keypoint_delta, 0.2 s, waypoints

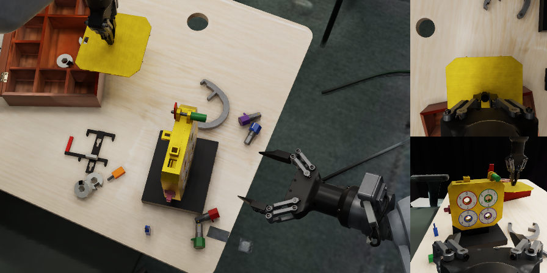R 81 898 304, -84 36 41, 44 0 90, 90. L -188 914 595, 0 100 -1, -19 -1 -98, 14. Camera 1015, 0 92 39, 100 0 0

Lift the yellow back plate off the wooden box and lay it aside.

L513507497503500514498500487
